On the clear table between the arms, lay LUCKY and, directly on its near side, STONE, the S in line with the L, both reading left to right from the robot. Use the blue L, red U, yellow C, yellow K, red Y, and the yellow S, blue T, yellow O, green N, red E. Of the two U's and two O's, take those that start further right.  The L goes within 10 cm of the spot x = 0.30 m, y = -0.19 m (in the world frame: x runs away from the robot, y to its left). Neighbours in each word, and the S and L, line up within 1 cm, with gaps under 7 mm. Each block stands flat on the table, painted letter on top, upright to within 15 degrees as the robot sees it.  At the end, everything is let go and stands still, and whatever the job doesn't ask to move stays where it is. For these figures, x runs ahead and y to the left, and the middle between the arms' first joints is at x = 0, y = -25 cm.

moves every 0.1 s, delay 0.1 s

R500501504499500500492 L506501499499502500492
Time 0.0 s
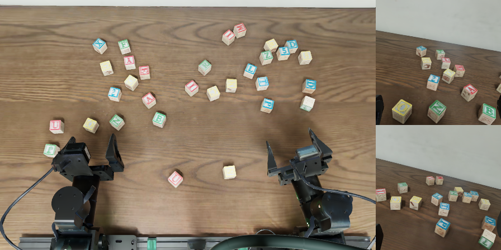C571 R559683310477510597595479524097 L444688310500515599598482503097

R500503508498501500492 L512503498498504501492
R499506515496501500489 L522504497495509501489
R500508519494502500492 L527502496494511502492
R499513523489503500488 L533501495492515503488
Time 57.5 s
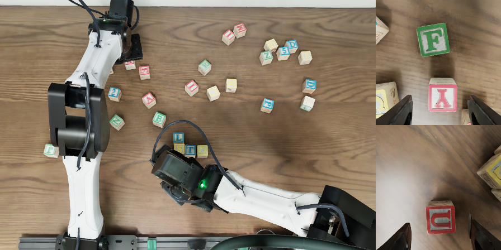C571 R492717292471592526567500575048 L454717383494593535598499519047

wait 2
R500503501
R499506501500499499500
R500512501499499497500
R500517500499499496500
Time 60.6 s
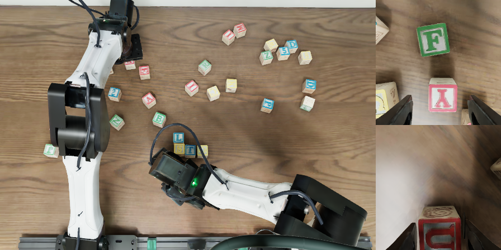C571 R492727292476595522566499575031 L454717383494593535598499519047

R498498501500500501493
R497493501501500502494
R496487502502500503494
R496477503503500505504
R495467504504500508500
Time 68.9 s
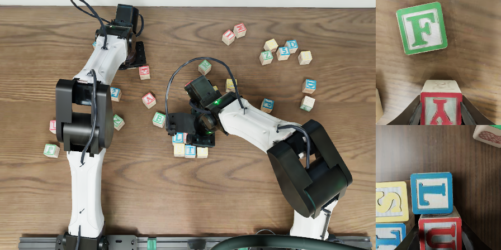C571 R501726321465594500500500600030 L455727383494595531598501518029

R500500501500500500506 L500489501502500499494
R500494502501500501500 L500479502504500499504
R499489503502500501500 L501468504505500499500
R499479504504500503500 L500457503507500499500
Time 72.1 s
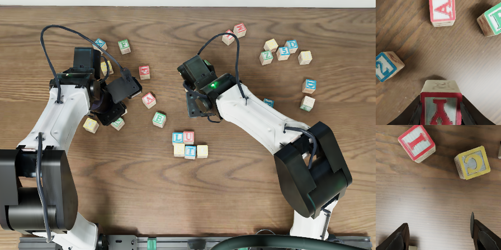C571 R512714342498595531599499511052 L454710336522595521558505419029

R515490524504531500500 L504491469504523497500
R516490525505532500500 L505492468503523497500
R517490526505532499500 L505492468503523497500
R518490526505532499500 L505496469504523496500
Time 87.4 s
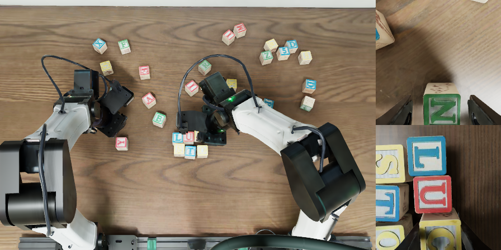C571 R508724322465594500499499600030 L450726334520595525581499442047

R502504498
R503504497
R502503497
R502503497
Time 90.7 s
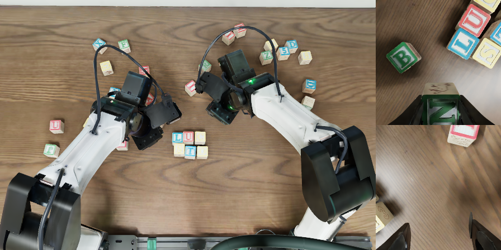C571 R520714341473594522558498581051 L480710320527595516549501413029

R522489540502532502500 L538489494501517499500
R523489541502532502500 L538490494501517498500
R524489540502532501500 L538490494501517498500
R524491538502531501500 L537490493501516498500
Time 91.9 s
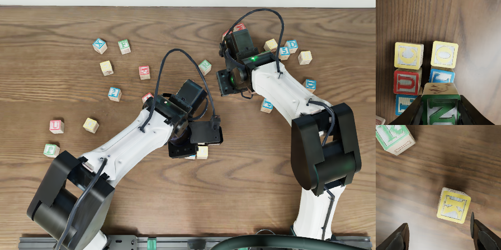C571 R531717360491594532597501526052 L503712311526597501511498401029

R509497514503521501500 L512497503501507496500
R508497513504521501500 L512497503501506496500
R508497513504520500500 L512496504502506496500
R506493513504515500500 L511495505502504495500
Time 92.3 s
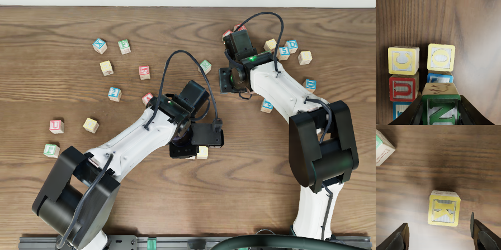C571 R533719361496594533600501508052 L503714311525597498505497400029

R504492511504510500500 L511493505502503495500
R501490511504506499500 L510492505502502495500
R501489511504503499500 L510492505501502495500
R500489511504502499500 L510492504501501495500
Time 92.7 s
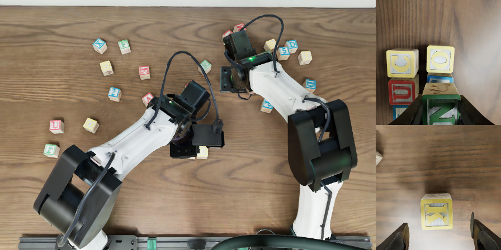C571 R534720362499594533600502499052 L504714311525597498503497400029

R500490510504502499500 L510492505501501496500
R500492507503502499500 L508492505502501496500
R501496504 L506494504501500497500
R500497502 L503497501
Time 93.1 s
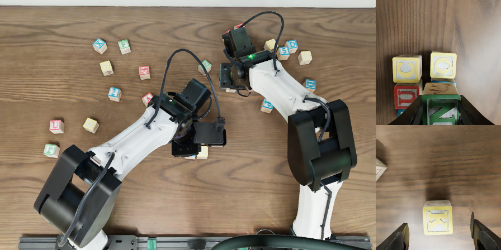C571 R534718364500593537600501497052 L506713312528596498502498400029

L502498501
hold
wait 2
R500495499
R500490500
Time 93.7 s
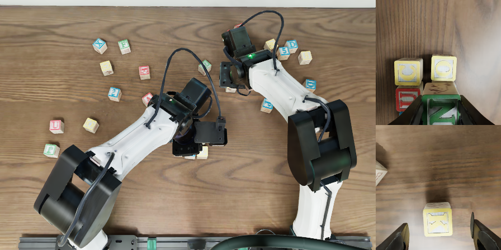C571 R534717365501593537600501496052 L506712312529596498502498400029

R500481500
R499473501500499501500
R499465500
R498457501502499501500
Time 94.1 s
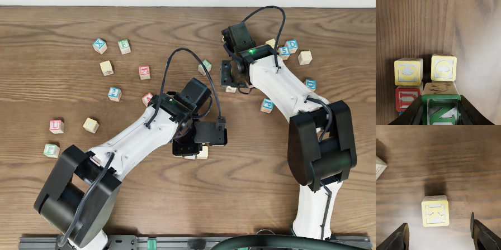C571 R535714363502594533600499496052 L506712312529596498502498400029

R498454497
R497450495503499502500
R497456491504499502500
R496463491505500503500
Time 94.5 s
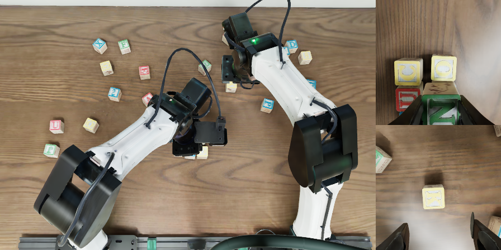C571 R535706361504596529600497497052 L506712312529596498502498400029

R497473489505500502500
R499480489503500502500
R501486487
R503491485
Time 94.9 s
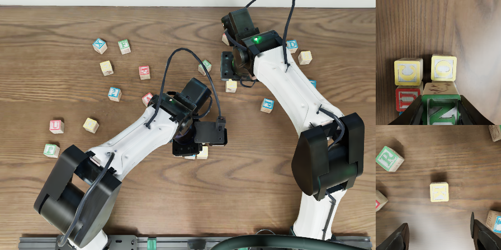C571 R533699360502595532600499497052 L506712312529596498502498400029

R503493483
R502493484
R502492486
R502491489
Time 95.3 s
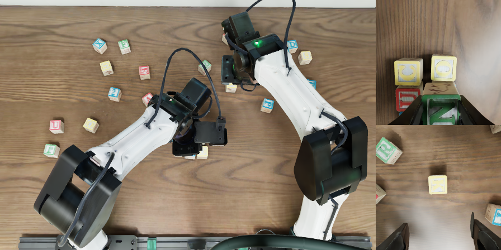C571 R533699357502595531600499497052 L506712312529596498502498400029

R502491492
R502492494
R502492494
R502492494
R502492494
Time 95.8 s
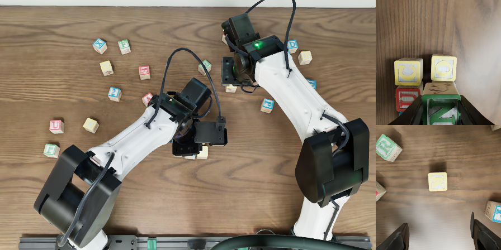C571 R534699355502595531600499497052 L506712312529596499502498400029

R501492496
R500495498
R500500499
R500502500
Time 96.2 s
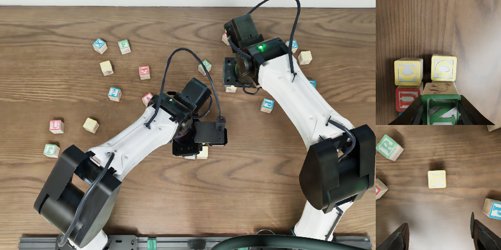C571 R534697355501594533600500497052 L506712312529596499502498400029

hold
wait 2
R500505503
R500510506
R501519511
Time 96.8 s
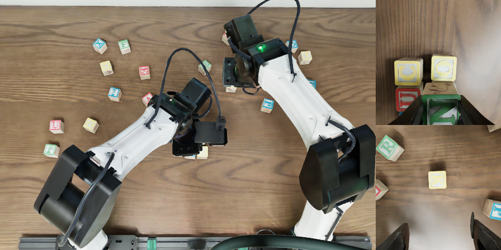C571 R534697355501594534600500497052 L506712312529596499502498400028

R502529513
R504540515497500499500
R506546514496500498500
R506541510495500498500
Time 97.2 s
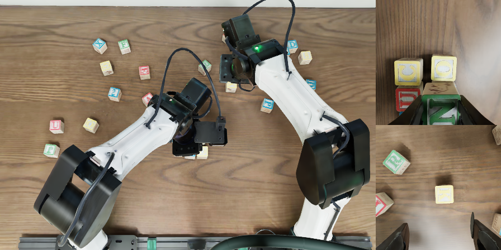C571 R532700360499592538600502497052 L506712312529596499502498400028

R508536507495500498500
R509532507496500498500
R509531505497500499500
R509530503496500498500
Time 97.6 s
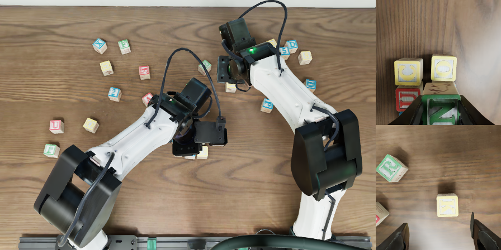C571 R531707363499592539600502497052 L506712312529596499502498400028

R509529500495500498500
R509528501496500498500
R509528501496500498500
R509527500495500498500
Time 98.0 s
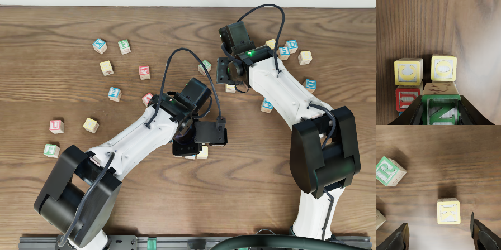C571 R531710364499592540600503497052 L506712312529596499502498400028

R510526499495500498500
R510525499496500498500
R509523499496500498500
R509522498495500498500
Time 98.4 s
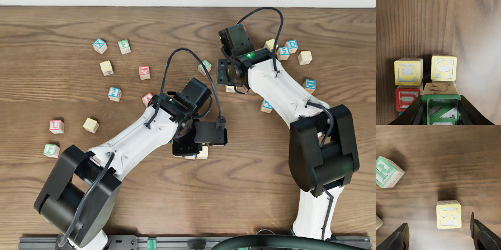C571 R531712365499592540600503497052 L506712312529596499502498400028

R509520499495500498500
R509520499495500498500
R509520499495500498500
R509519499495500498500
R507515499496500499500
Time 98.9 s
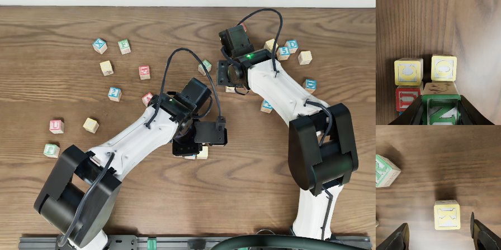C571 R532715364500592539600502497052 L506712312529596499502498400028

R503507500
hold
hold
hold
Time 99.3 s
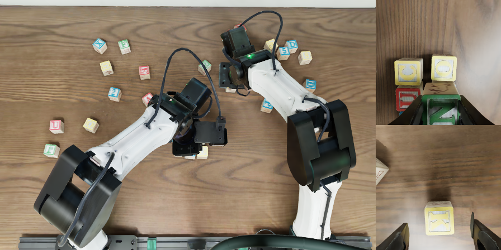C571 R534717364501593537600500497052 L506712312529596499502498400028

R498503499 L506500499501500499500
R498505499499499500500 L513500499502501498500
R498511499 L523501497503500496500
R497515499498499499500 L528502496503500495500
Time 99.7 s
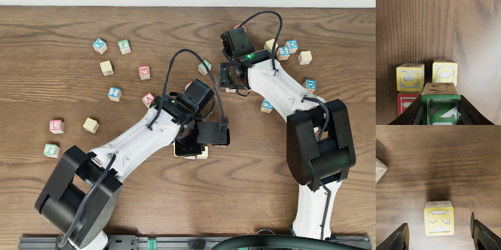C571 R534719364501593536600500497052 L510712312532595501501501400028

R497517499497499499500 L529504495502499495500
R497517499 L527506494501499496500
R497512500 L520509495499498498500
R496508502500499500500 L514510496498498499500
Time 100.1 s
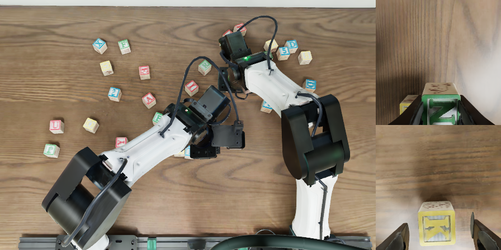C571 R534725364502595532600498498052 L520713311538593505500505400028

R497506500 L507516499498498501500
R497507500 L504519501497498502500
R497504501 L501516500497499502500
R497501501 L498515500498499502500
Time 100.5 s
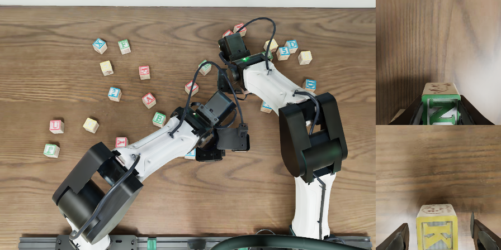C571 R534726364503595531600498498052 L522718311536593502501502400028

R497500501 L498512502499499501500
R497500501 L497513501498500502500
R497500501 L493515499497500503500
R497501500 L493513500497500503500
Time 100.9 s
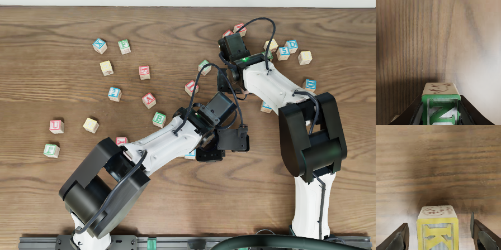C571 R534726364502595532600498498052 L522721311535594502501502400028

R498501499 L493511501498500503500
L493509501498500502500
L492509502
L491508502498500502500
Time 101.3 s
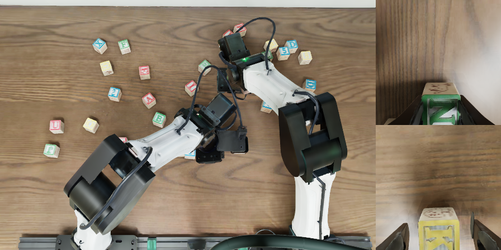C571 R534726364502595533600498498052 L522723311534594500502500400028

L492508502
L494507501
L495504500
L495503501
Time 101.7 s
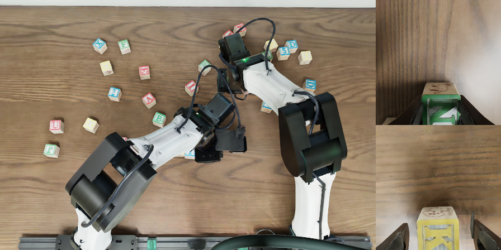C571 R534727364502595532600498498052 L521724311533595499502499400028

L495503501
L495502501
L496502500
L497502499
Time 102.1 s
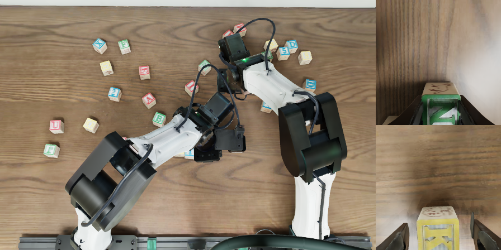C571 R534727364502595532600498498052 L520725312532595499502499400028

L499501499
hold
hold
hold
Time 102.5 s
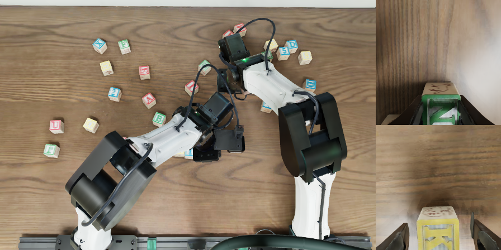C571 R534727364502595532600498498052 L519725312532595499501498400028

hold
L500502499
L500505499
R500500500500501500476 L500505499499500501509
R500500500500501500476 L500504499
R500500500500500500483 L501502500500500500514
R500500500500500500493 L501502500500500500507
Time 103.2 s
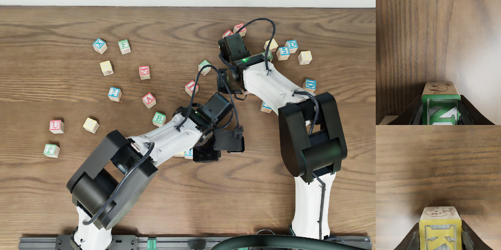C571 R534727364502595532600498498030 L519726311531595498501498400032

R500495501501500500494 L502496501501500499500
R500489502502500501494 L503489502503500498500
R499479503504500501504 L504479503504500496500
R499469504505500502500 L505469504506500494500
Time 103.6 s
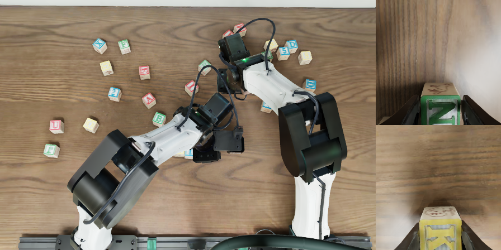C571 R534727364502595532600498498030 L519726311531595498501497400036

R499458504507500503500 L505458504508500493500
R498447504509500503500 L505449503509500492500
R496447500508496503500 L493457503507495493500
R495454494506491502500 L482468504505491495500
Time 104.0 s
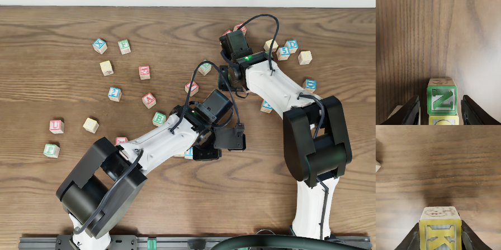C571 R534720364501593535600500498030 L520718312535594503501502400036

R493466485503484501500 L467481503502484497505
R491474477502477499500 L458491501500478499505
R489479472502473499500 L456494501500474499505
R486480472502470499500 L456493504501472499500
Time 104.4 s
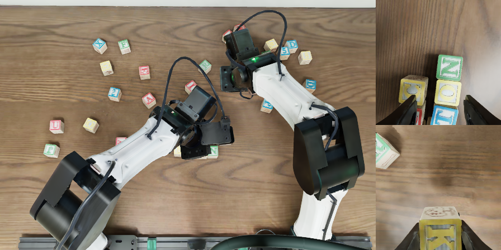C571 R533714358495593535599500514030 L509713313537593510519503402042

R483480473503469499500 L455493504501471499500
R480481474504468500500 L455495505501471499500
R480482473505467500500 L455496504501471499506
R480482473505467500500 L455496504500471499506
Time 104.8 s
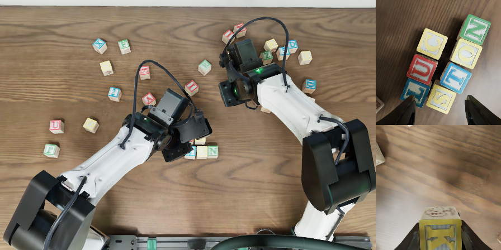C571 R531713350488594531593500537030 L497712314534592518542502409044

R481482473505467500500 L454496504501470499506
R481483473505468501500 L454497503501470499500
R481484472505468501500 L454498502501471500500
R481484472505468501500 L454498503501471500500
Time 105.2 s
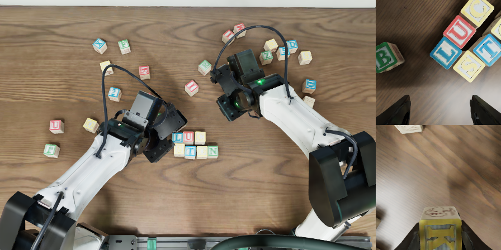C571 R527713341480594527578499562030 L483711315529592526566501425051

R481484471505467501500 L454498503501471500500
R482485470505467501500 L453498502501471500500
R483488469504468501500 L455499500501472500500
R484489472504471501500 L459500499501475500500
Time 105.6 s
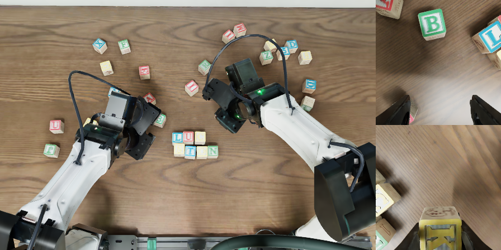C571 R523712332473594521554497584030 L467711318520592534586499450051

R487490477503476501500 L467501498501480500500
R489492481503478501500 L473505497501481500500
R490494484503479502500 L478507497501482500500
R491495486503480502500 L481508497501482500500
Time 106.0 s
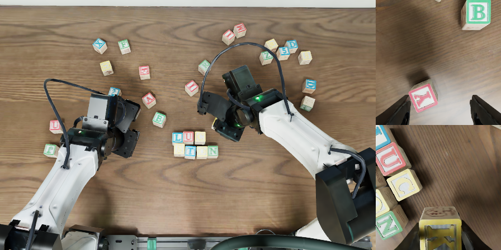C571 R521712327470594516538496592030 L459712318515592536594498465051

R492494488503483502500 L484506498501485501500
R492494490503483502500 L487506497501484501500
R492496491503482502500 L489507497502483501500
R493497492503480502500 L490510496501481501500
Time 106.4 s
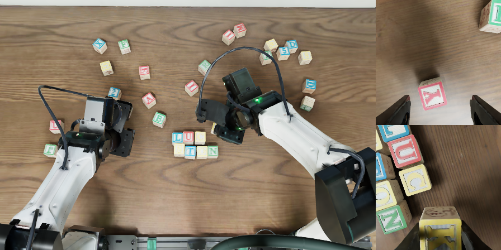C571 R520713324467594513523495597030 L456714318511592538598497479051

R494498492502482501500 L491509496501483501500
R495500493501483501500 L493508496501483501500
R496502494500483501500 L495509496500483501500
R496501496500487501500 L495508495500487502500
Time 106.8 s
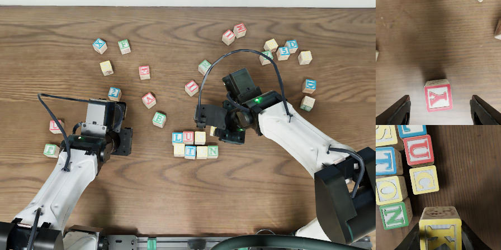C571 R519714323466594509507493599030 L454715318506591540600497494051

R496497499500491502500 L495507495500491502500
R495494501501494502500 L495506495500494502500
R495493501500496502500 L496505495500496502500
R495493501500497502500 L496505495500497502500
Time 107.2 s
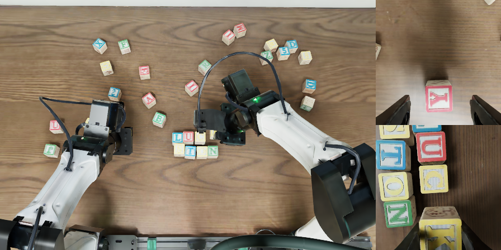C571 R519715322466594507501493600030 L454716318504591540600496499051

R495493502501497502500 L496505495500498502500
R495493504501498502500 L497503496
R496494503
R498496502
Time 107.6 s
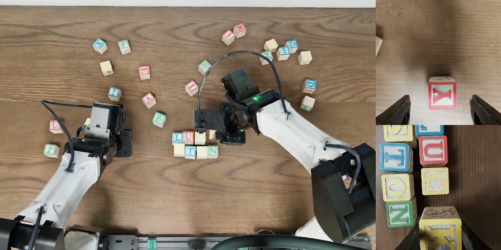C571 R518714322464593506499493600030 L453718317501592539600498501051

L500498501
L501498501
L501498501
L501498500
hold
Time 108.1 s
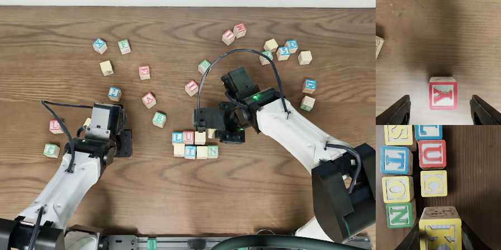C571 R518714322464593506499493600030 L453717317501592540600498502051

hold
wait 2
R500504500 L501503500499500500500
R500508500499500499500 L502507499498499500500
R500515499497500499500 L502512499496499500500
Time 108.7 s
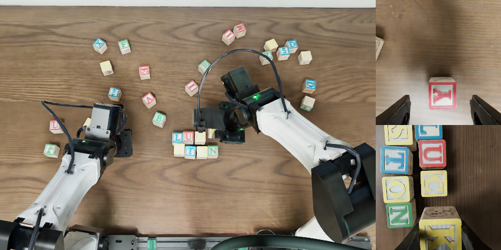C571 R518714322464593505499494600030 L453717317501591541600498501051

R500519500497500498500 L501518498494499501500
R499514501 L500516498494500501500
R498512501499500499500 L500515498495500501500
R498511502 L500513499496500501500
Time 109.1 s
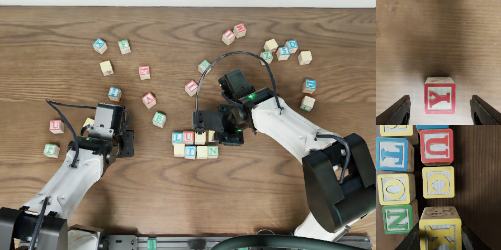C571 R518719321466594501499499600030 L454720317501593537600498502051

R498512502499500500500 L500514499496500501500
R498508501 L499512498496500501500
R497507500 L499511498496500501500
R496506501500500500500 L499511498496500501500
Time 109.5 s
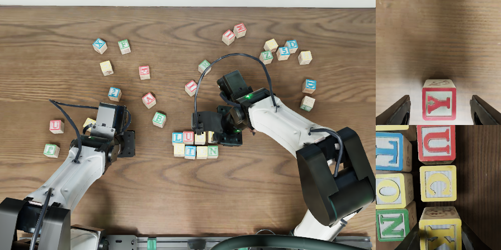C571 R518722321467594499499501600030 L454723317501593536600499502051

R495508500 L499511498496500501500
R495508499 L499511498497500501500
R494506499 L499510499497500501500
R495505498 L499509498497500501500
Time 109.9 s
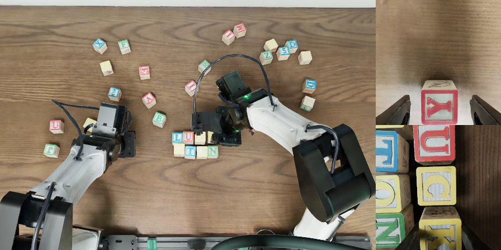C571 R518724322467594499498500600030 L454724317500594534600499502051

R496504497 L499508498497500501500
R497504497 L499506498
R497504497 L499506498
R498504497 L499506498
R498504497 L499506498
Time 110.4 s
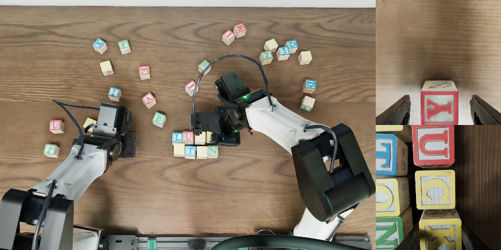C571 R517724322467594499498500600030 L454725317500594534600499502051

R499503496 L499504499
R500504496 L499502500
R501504496
R502504496
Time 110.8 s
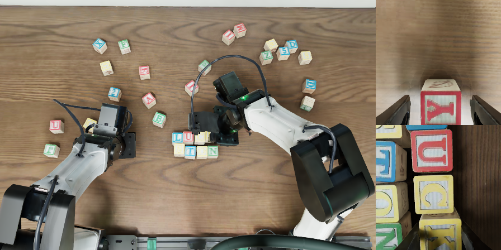C571 R516725322466594500498499600030 L454726316500595532600500502051

R503503497
R502501499
hold
hold
